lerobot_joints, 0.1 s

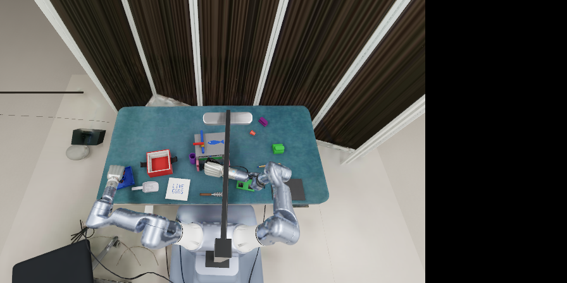R joints 76 -97 -11 -69 -87 60 -61, 421 40 101, 57 7 -82, -11 99 0, 42, tips -23 94 112, -39 128 134, -34 78 77, -48 82 64, -65 81 58. L joints -18 -72 -2 -55 82 47 -4, 346 579 22, 0 -1 -100, 100 2 0, 28, tips -5 99 115, 12 119 146, 13 81 72, 32 79 72, 49 80 66. Camera -114 24 1347, 48 1 -88, 2 -100 0
{"right_j1.pos": 76.1, "right_j2.pos": -96.9, "right_j3.pos": -10.6, "right_j4.pos": -69.3, "right_j5.pos": -87.2, "right_j6.pos": 60.0, "right_j7.pos": -61.3, "right_grip.pos": 40, "right_thumb_x.pos": -23.1, "right_thumb_y.pos": 93.6, "right_thumb_z.pos": 112.5, "right_index_x.pos": -39.3, "right_index_y.pos": 127.8, "right_index_z.pos": 133.9, "right_middle_x.pos": -34.2, "right_middle_y.pos": 77.5, "right_middle_z.pos": 77.0, "right_ring_x.pos": -47.6, "right_ring_y.pos": 81.7, "right_ring_z.pos": 64.5, "right_little_x.pos": -65.3, "right_little_y.pos": 80.5, "right_little_z.pos": 58.1, "left_j1.pos": -17.6, "left_j2.pos": -72.5, "left_j3.pos": -2.2, "left_j4.pos": -55.5, "left_j5.pos": 82.1, "left_j6.pos": 47.3, "left_j7.pos": -3.5, "left_grip.pos": 27, "left_thumb_x.pos": -5.3, "left_thumb_y.pos": 99.1, "left_thumb_z.pos": 115.4, "left_index_x.pos": 12.0, "left_index_y.pos": 119.4, "left_index_z.pos": 146.1, "left_middle_x.pos": 13.1, "left_middle_y.pos": 81.5, "left_middle_z.pos": 71.5, "left_ring_x.pos": 32.4, "left_ring_y.pos": 78.5, "left_ring_z.pos": 72.3, "left_little_x.pos": 49.3, "left_little_y.pos": 80.5, "left_little_z.pos": 65.8}

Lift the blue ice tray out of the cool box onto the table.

{"right_j1.pos": 76.1, "right_j2.pos": -96.9, "right_j3.pos": -10.6, "right_j4.pos": -69.3, "right_j5.pos": -87.2, "right_j6.pos": 60.0, "right_j7.pos": -61.2, "right_grip.pos": 38, "right_thumb_x.pos": -23.1, "right_thumb_y.pos": 93.6, "right_thumb_z.pos": 112.5, "right_index_x.pos": -39.3, "right_index_y.pos": 127.8, "right_index_z.pos": 133.9, "right_middle_x.pos": -34.2, "right_middle_y.pos": 77.5, "right_middle_z.pos": 77.0, "right_ring_x.pos": -47.6, "right_ring_y.pos": 81.7, "right_ring_z.pos": 64.5, "right_little_x.pos": -65.3, "right_little_y.pos": 80.5, "right_little_z.pos": 58.1, "left_j1.pos": -17.6, "left_j2.pos": -73.0, "left_j3.pos": -2.1, "left_j4.pos": -54.7, "left_j5.pos": 82.2, "left_j6.pos": 47.4, "left_j7.pos": -3.8, "left_grip.pos": 0, "left_thumb_x.pos": -5.3, "left_thumb_y.pos": 99.0, "left_thumb_z.pos": 115.5, "left_index_x.pos": 12.0, "left_index_y.pos": 118.9, "left_index_z.pos": 146.0, "left_middle_x.pos": 13.1, "left_middle_y.pos": 81.5, "left_middle_z.pos": 71.5, "left_ring_x.pos": 32.4, "left_ring_y.pos": 78.5, "left_ring_z.pos": 72.3, "left_little_x.pos": 49.3, "left_little_y.pos": 80.5, "left_little_z.pos": 65.8}
